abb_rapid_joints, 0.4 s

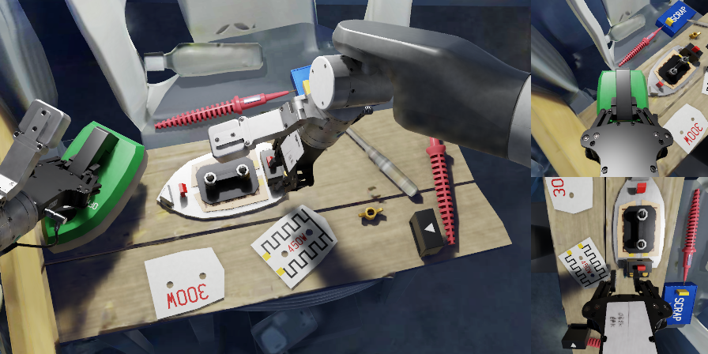R joints 95 24 -114 -79 51 35 47, 457 -32 141, -1 31 -95, 100 3 0, 28. L joints -67 70 81 -101 -71 34 -13, 502 230 191, 54 -46 -71, -65 -76 0, 22. Camera 124 68 1119, 32 -7 -95, -22 -97 0
T_ROB_R: MoveAbsJ [94.9,24.2,-114.0,-79.2,50.6,34.8,47.1], vmax, fine, tool0;
T_ROB_R: g_MoveTo 27.6;
T_ROB_L: MoveAbsJ [-67.1,69.6,81.0,-101.1,-71.1,34.0,-13.1], vmax, fine, tool0;
T_ROB_L: g_MoveTo 21.9;

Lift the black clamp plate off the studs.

T_ROB_R: MoveAbsJ [94.9,12.4,-113.4,-66.9,51.0,36.9,51.3], vmax, fine, tool0;
T_ROB_L: g_MoveTo 0.0;
